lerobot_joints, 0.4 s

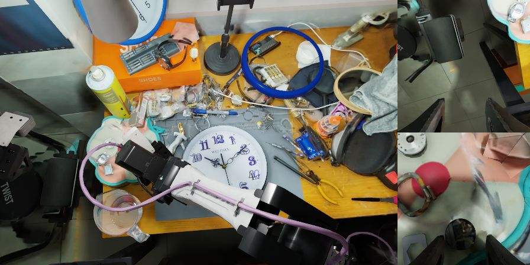R joints 58 124 80 -14 11 15, 299 131 30, 43 34 -84, 63 -77 1, 35. L joints 18 93 85 -82 0 39, 269 376 188, -1 0 -100, -34 -94 0, 35. Camera 146 -1 760, 27 -2 -96, -8 -100 0
{"right_j1.pos": 57.8, "right_j2.pos": 124.0, "right_j3.pos": 79.6, "right_j4.pos": -13.7, "right_j5.pos": 10.5, "right_j6.pos": 15.0, "right_grip.pos": 39, "left_j1.pos": 18.4, "left_j2.pos": 93.2, "left_j3.pos": 84.6, "left_j4.pos": -81.9, "left_j5.pos": -0.3, "left_j6.pos": 38.5, "left_grip.pos": 39}

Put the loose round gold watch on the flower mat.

{"right_j1.pos": 52.7, "right_j2.pos": 114.6, "right_j3.pos": 81.4, "right_j4.pos": -26.8, "right_j5.pos": 5.0, "right_j6.pos": 6.0, "right_grip.pos": 24, "left_j1.pos": 18.4, "left_j2.pos": 93.2, "left_j3.pos": 84.6, "left_j4.pos": -81.9, "left_j5.pos": -0.3, "left_j6.pos": 38.5, "left_grip.pos": 39}
